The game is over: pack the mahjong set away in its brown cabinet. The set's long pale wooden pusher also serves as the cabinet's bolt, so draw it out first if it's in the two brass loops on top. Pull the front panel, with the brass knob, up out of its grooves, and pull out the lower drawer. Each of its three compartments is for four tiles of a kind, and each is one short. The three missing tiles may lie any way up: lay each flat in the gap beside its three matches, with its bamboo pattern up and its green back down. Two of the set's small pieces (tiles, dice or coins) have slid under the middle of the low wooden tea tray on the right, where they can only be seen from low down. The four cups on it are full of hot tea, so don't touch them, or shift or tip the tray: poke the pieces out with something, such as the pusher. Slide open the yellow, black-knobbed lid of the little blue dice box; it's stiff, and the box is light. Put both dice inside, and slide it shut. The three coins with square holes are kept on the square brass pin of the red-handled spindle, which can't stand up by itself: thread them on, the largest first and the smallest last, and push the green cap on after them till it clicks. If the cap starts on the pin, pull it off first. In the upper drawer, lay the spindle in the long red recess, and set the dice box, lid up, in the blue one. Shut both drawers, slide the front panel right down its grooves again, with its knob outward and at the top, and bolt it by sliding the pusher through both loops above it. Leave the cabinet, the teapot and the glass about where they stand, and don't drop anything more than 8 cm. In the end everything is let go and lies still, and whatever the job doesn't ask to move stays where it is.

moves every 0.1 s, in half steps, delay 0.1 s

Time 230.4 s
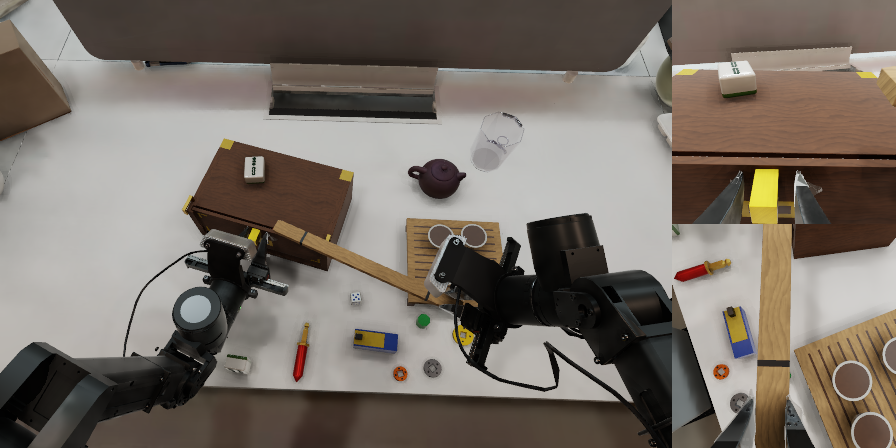C564 R545646290450584523543500590020 L472664325529517594596500471029

R551512474500500500490 L500502500500500502471
R570516468 L500500500500500500487
R540510478 L500500500500500500488
R538510478 L500500500500500500488
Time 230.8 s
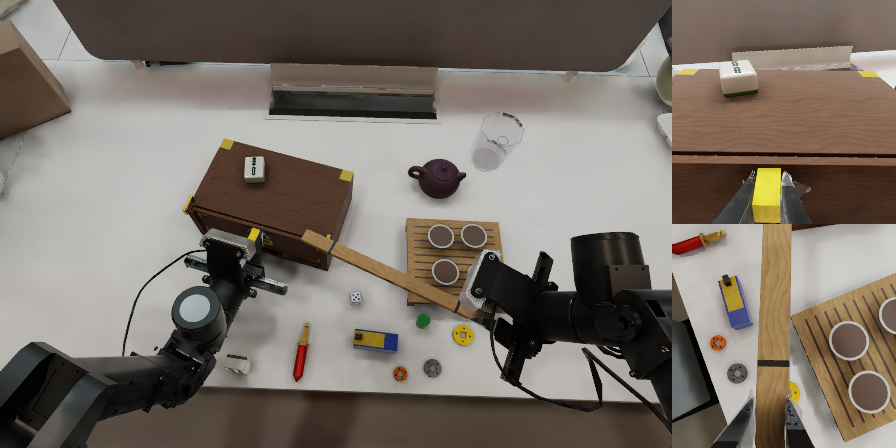C564 R556648286451584524544500590020 L472664325529517594596500471014

R551512472500498500490 L500500500500500500488
R568516466
R538510476
R538510476500498502490
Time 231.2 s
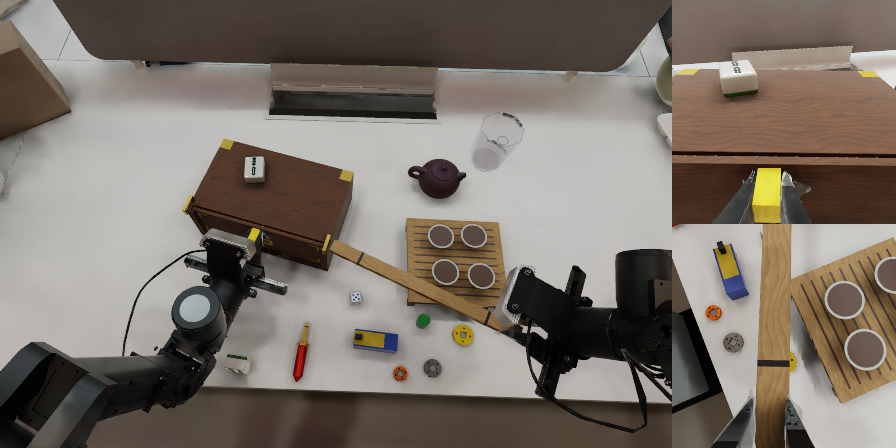C564 R566650282452584525545500589020 L472664325529517594596500471014

R551512472
R566516466498502500490
R536510475
R534510475 L500486500
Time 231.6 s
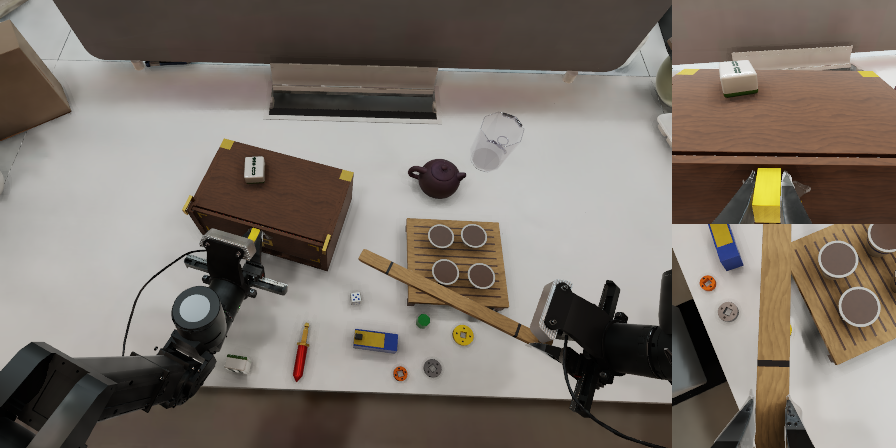C564 R577651278452584526546499589020 L472664325529517594596500471014

R549514471 L500472500
R564518466498500502490 L500460500
R536512475 L500466500
R532510477 L500450500
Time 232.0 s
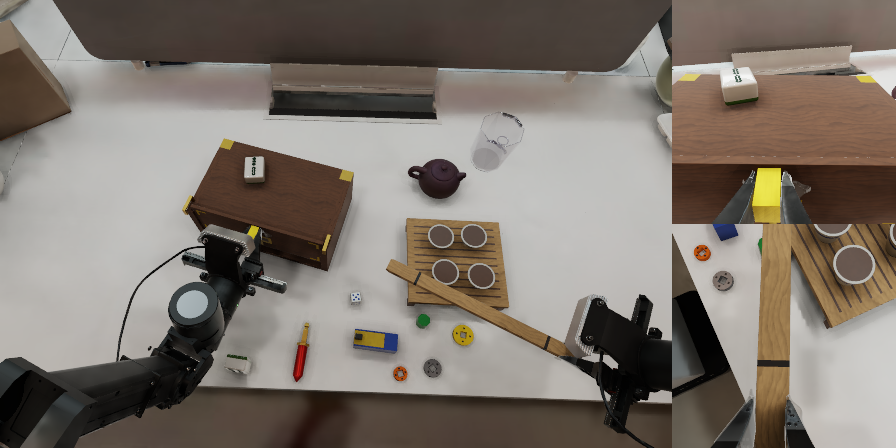C564 R587653274453584527547499588020 L472661325529519594596500471014

R545514473497498504490 L500430500
R560516467 L500410502
R538510476 L500436502
R537510473498498502490 L500438500
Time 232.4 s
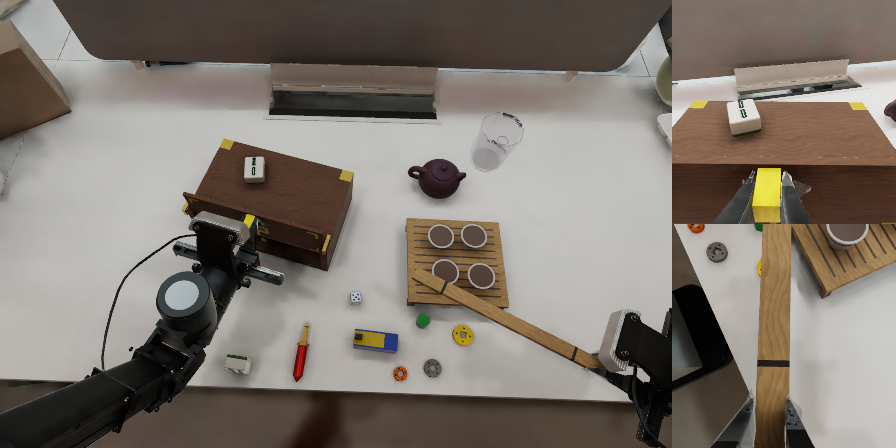C564 R597656270452583528548498588020 L472650325529519594596500471014

R549512469 L498424500
R560516465496502501490 L500410502
R539512472 L500436502
R539512472 L498472500
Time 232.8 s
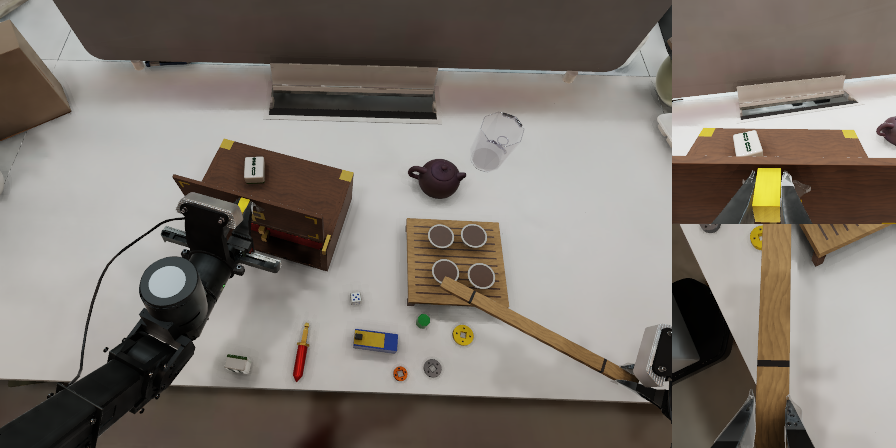C564 R607658266453583529550498587020 L472637325529518594596500471014

R552512468 L498490500
R563516461496500501490 L500488500
R535510471 L500482500
R533510473 L474476500496500501490
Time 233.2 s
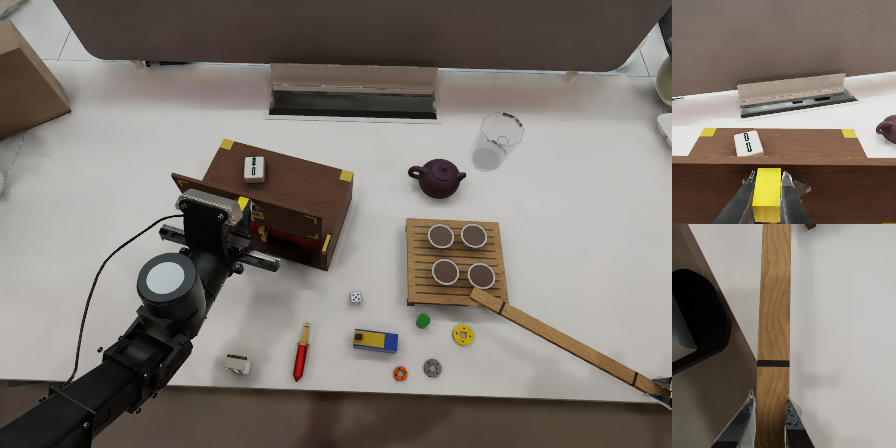C564 R619660262454583530551497586020 L472637325529520594596500471014

R545512469495498503490 L450474498483500505490
R561516461493500503490 L438480498476500508490
R531510472493498503490 L464498496481500505490
R530512476495498503490 L465504492479502507490
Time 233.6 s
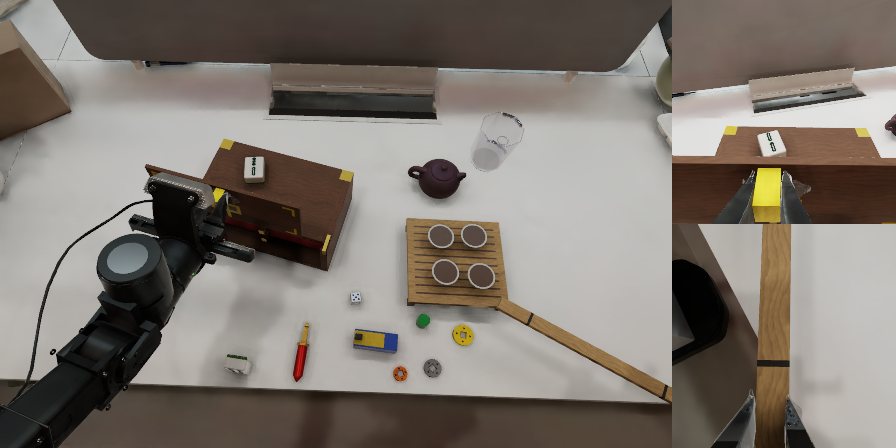C564 R629662258454584530551497586020 L463632325527528592596500472014

R544514475 L451498492474502508490
R560520469495502503490 L434488494474500508490
R545528497495502503490 L434498492472502510490
R528536529495500505490 L437506488468504509490
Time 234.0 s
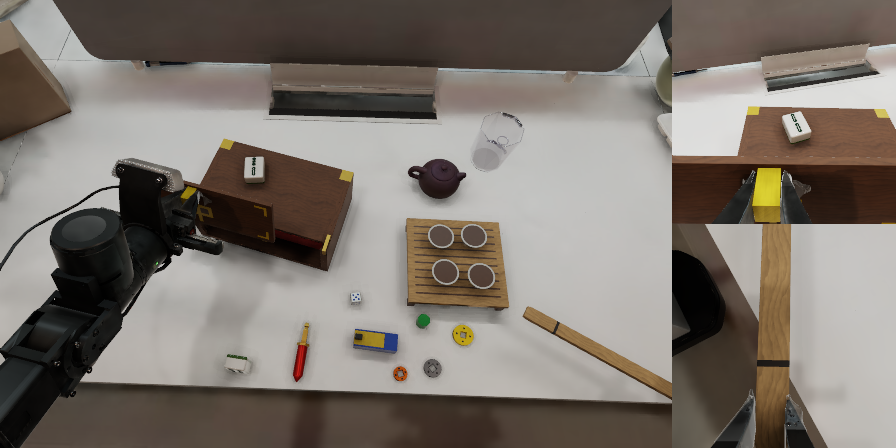C564 R640665255455584531553497585019 L453630325525543587596500472014

R520540542495500503490 L443506489470502509490
R508538550497504504490 L445510491470502509490
R501534559499506504490 L443514489468504509490
R496536564499504506490 L439514488468504509490
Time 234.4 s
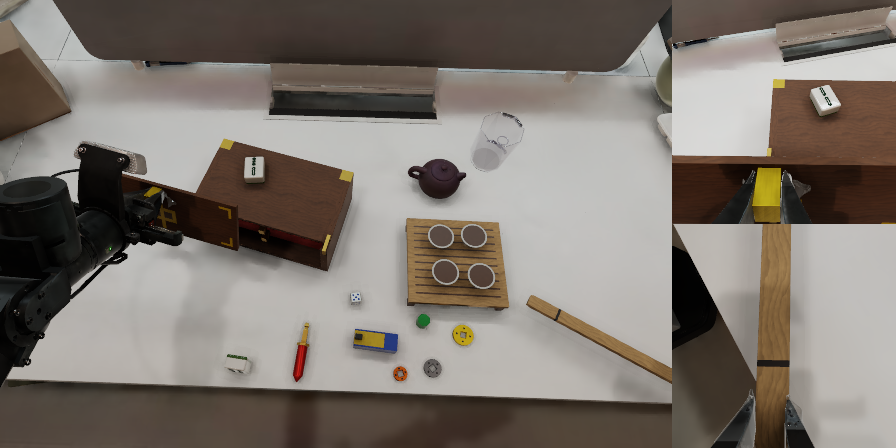C564 R645673264455584530553497585019 L440630324522559578596501472014

R494522540497504506490 L465512490479504505490
R492508511497504504490 L461514488477504504490
R495498495 L445510489471502506490
R495498495 L441510491472500508490
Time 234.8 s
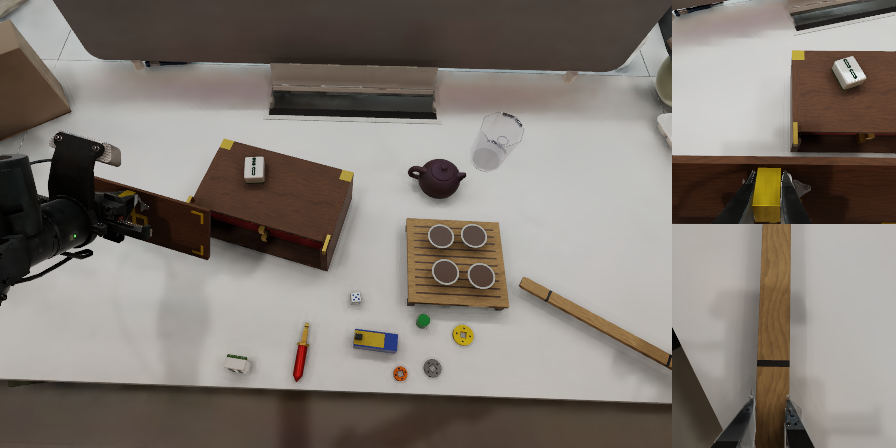C564 R645677271455584531553498585019 L431630323520571568596501471014

R493496495 L444526485466502509490
R492496497 L442536485462504510490
R492496497 L458530485471502506490
R494498497 L464544482468502507490
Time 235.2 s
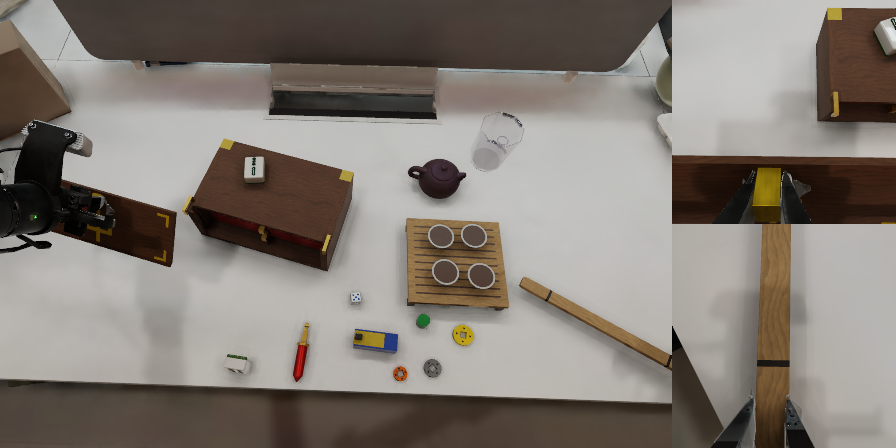C564 R645677271455584530554498584019 L419633322515583553596501471014

R496498497 L464556486466502509490
L470554487470500507490
L472558485470500507490
L476562488468500507490
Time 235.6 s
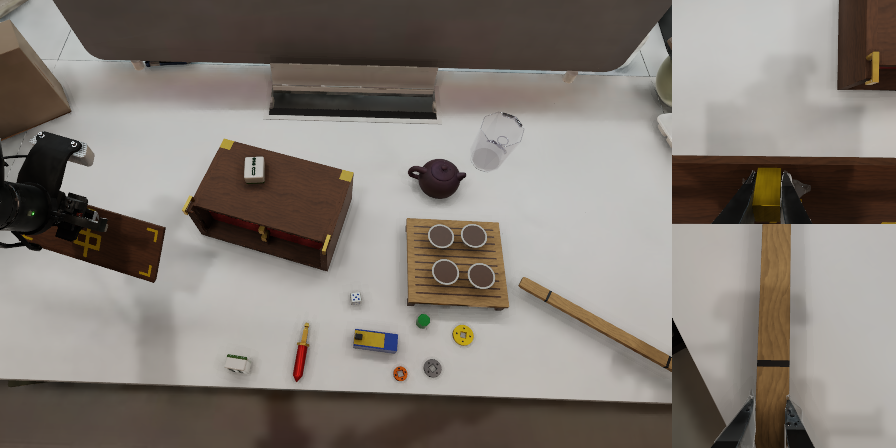C564 R644676271454584530554499584019 L412642321511592538596501471014

L476562488470500507490
L474566484468500509490
L472566485466500509490
L474562486468500509490
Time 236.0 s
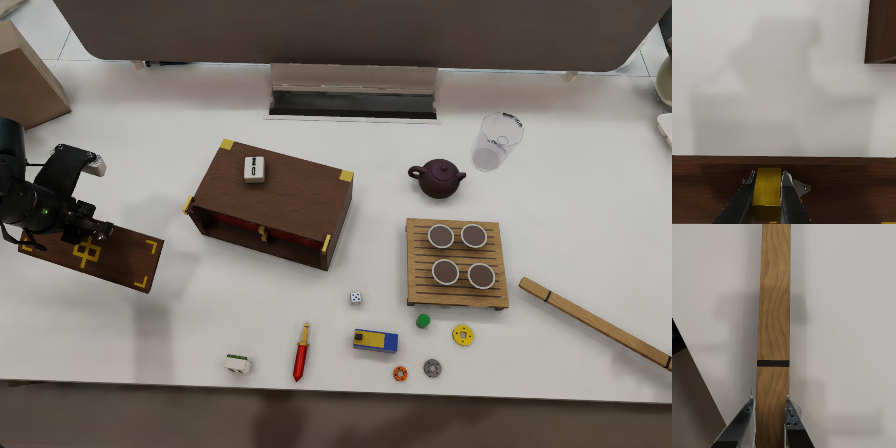C564 R644676271454584530554499584020 L408654321506597522595501470014

L475564482466500509490
L475560482468500509490
L477558480468498507490
L485534481477498504490
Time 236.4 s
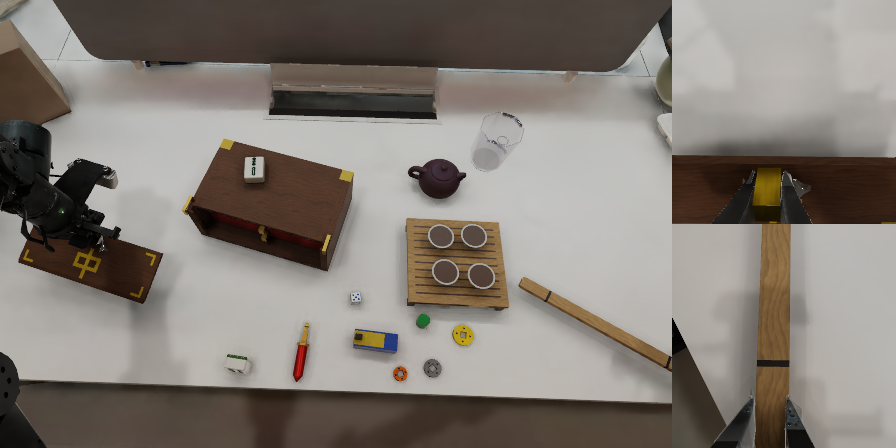C564 R644676271454584530554499584020 L403666321500600504595501470014

L487526482481500503490
L488526484481500503490
L489530482481500503490
L489526480481500503490
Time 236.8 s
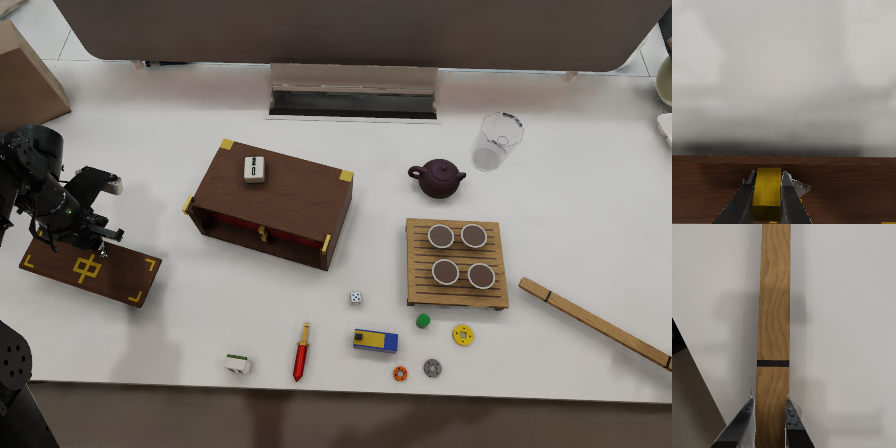C564 R644676271454584530554499584020 L401671321498600495595501470014

L491518482485498504490
L493518483485498504490
L493516483486498502490
L493516481486500502490
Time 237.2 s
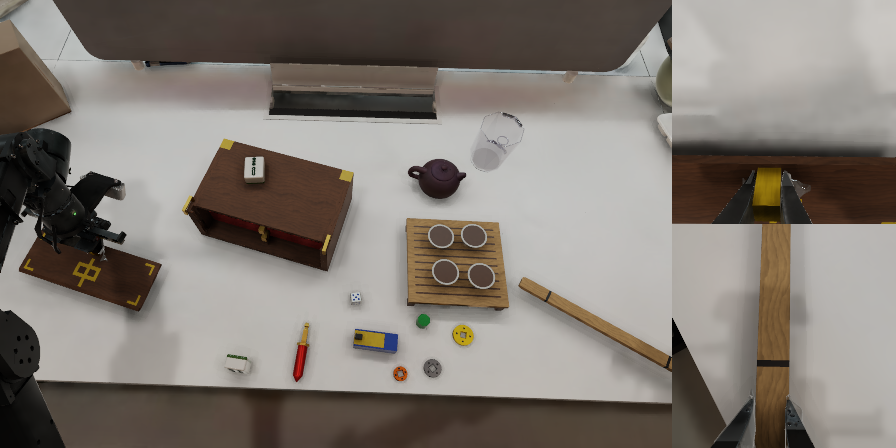C564 R644676271454584530554499584020 L399675321496599490595501469014

L493514481486500502490
L495510481488498502490
L497506481490498500490
L499502484492498501490
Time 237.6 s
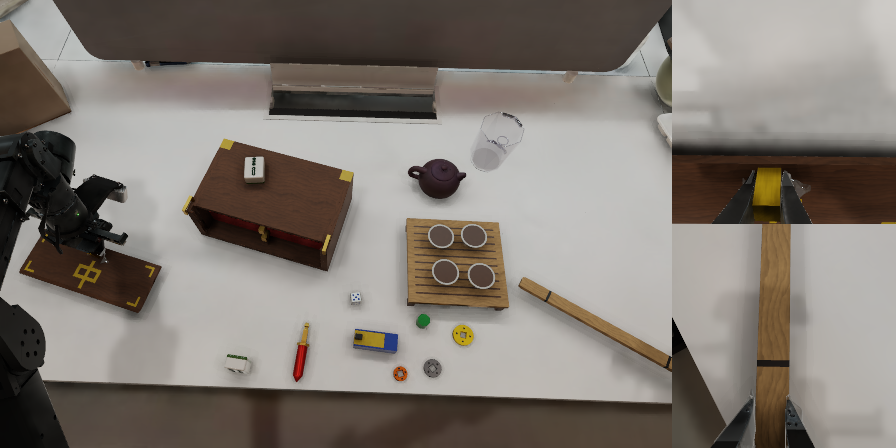C564 R644676271454584530554499584020 L398677321495599487595501469014

L499502484492500501490
L499502484492500501490
L499502484492498501490
L500502488494498499490
L499500492
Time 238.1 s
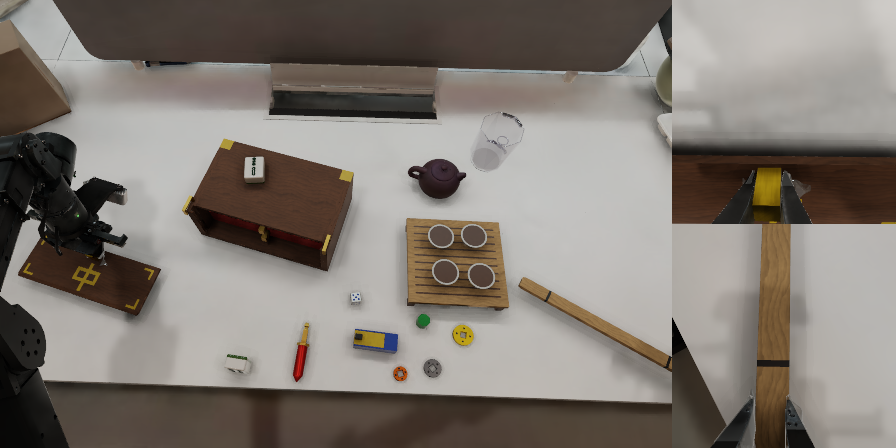C564 R644676271454584530554499584020 L398677319494599485595501469014

hold
hold
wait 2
R500516502500500502490 L502506500
R500532502501498504490 L502514502
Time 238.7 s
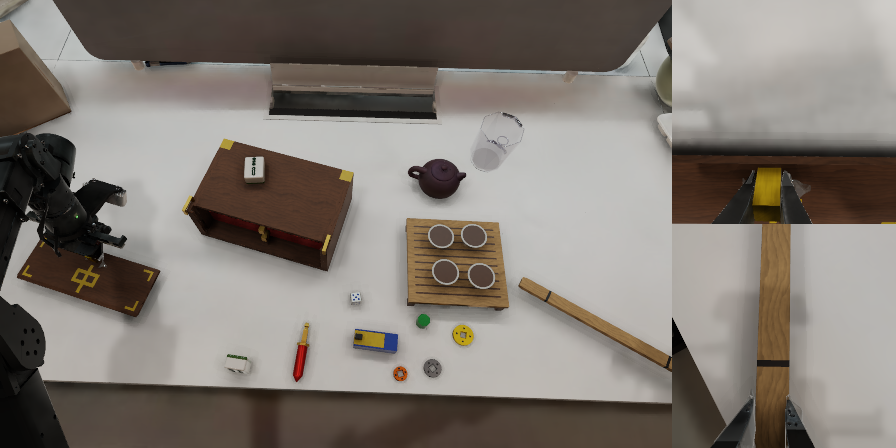C564 R644677271454583530554499584020 L398677318495599484595500470014

R500538502 L501520504
R502536502 L501526504
R504524503 L502522502
R502518502 L502516502
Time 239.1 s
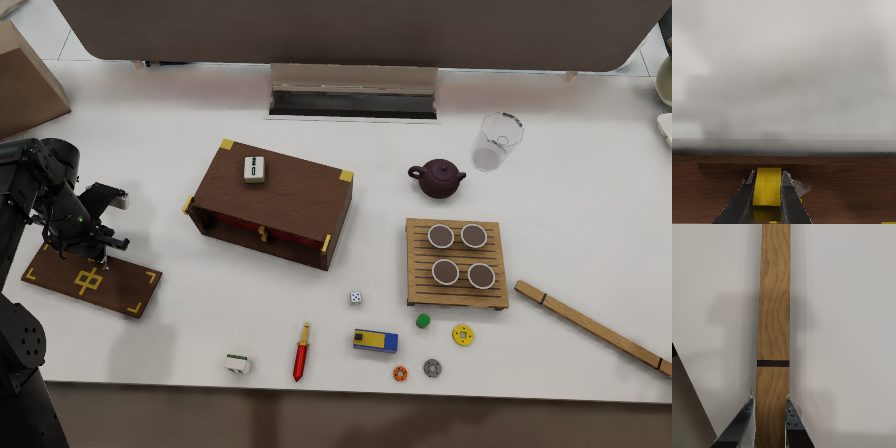C564 R644682271453583530554500584020 L398681318495598484595500470014

R500512500 L501508504
R500510500 L501504504
R502508500500500500514 L502504502500502500515
R502506502500500500510 L502502502500500500515
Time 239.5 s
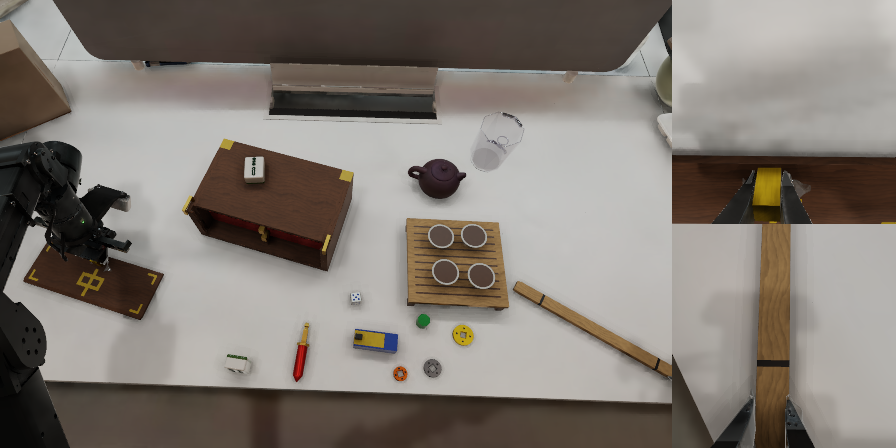C564 R644683271453583531554500584020 L398682318495598483595500470014

R502506500500500500507 L502502502500500500512
R502508500
R502506500
R500504500
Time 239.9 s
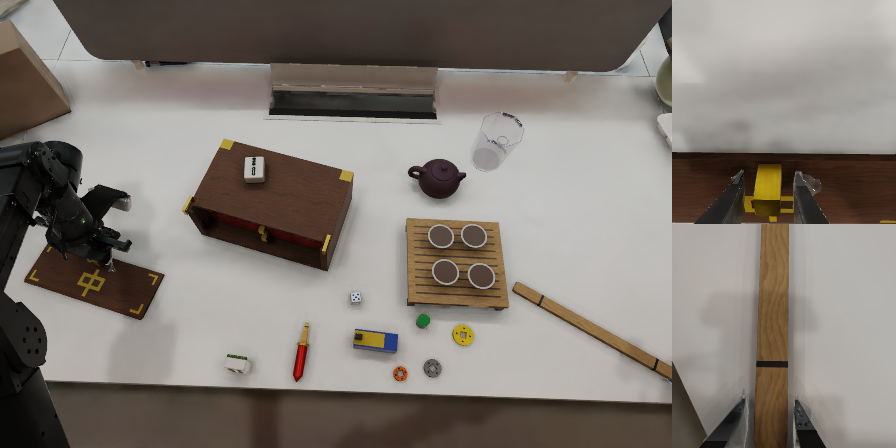C564 R644683271453582531554499584029 L398682319495598484595500470028

hold
R505474495
R512444490
R505452493495500493500 L502476502
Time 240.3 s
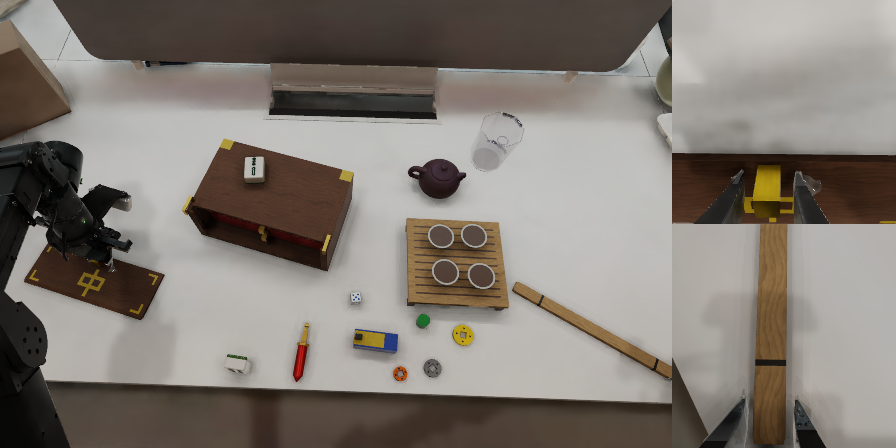C564 R645681271453582531554499584029 L398682319495598483595500470028

R494474497492500489500 L502450502
R492490501488498486500 L530450501511500496500
R496494501488500486500 L559466497521500493500
R500494500492502487500 L560476505524502492500
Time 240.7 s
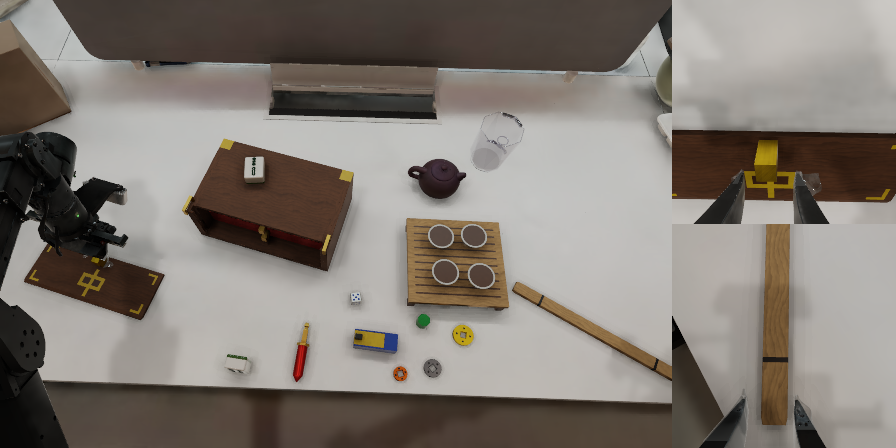C564 R644676271457586527553500585029 L401676318495599486596500471028

R500494500492502487506 L564476516530500491500
R498494502492500487506 L565478510532498491500
R498494502492500489500 L559478511528498490500
R500494502492500487500 L564480516532500491500
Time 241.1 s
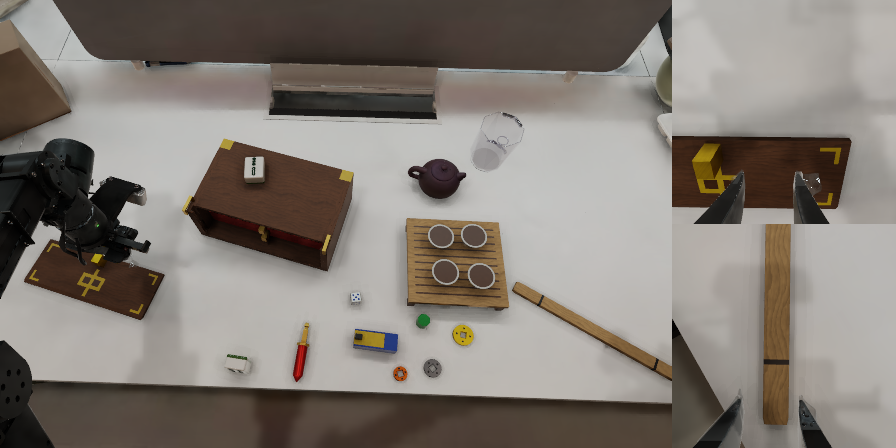C564 R643675271463590523553500585034 L413672318500600501595500470028

R500494502492502485500 L571488513532500489500
R500494502494502487500 L557488513528498490500
R500494502492502487500 L560488518530498491500
R500494502490502486500 L567492513532498491500
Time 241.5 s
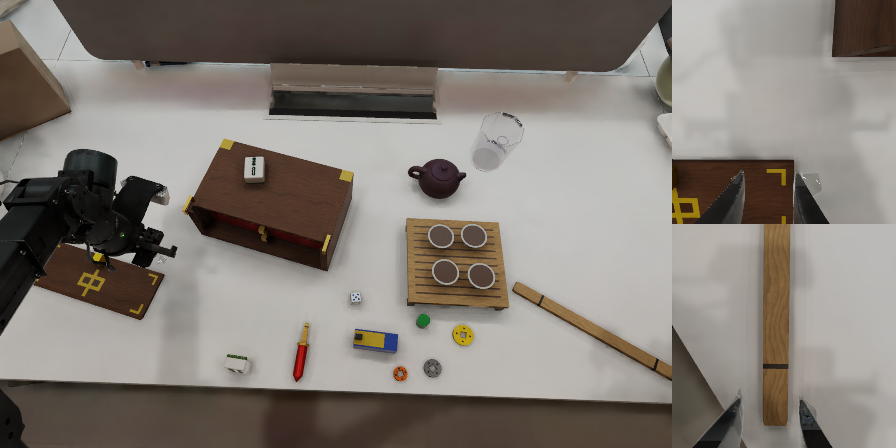C564 R642675272469593520554500584034 L425671319505598518595500470028

R500494502492500487500 L561490514530500491500
R500494502494500487500 L564488518530500489500
R500494500492502487500 L568488517532498489500
R502492502494502487500 L561488514530498491500
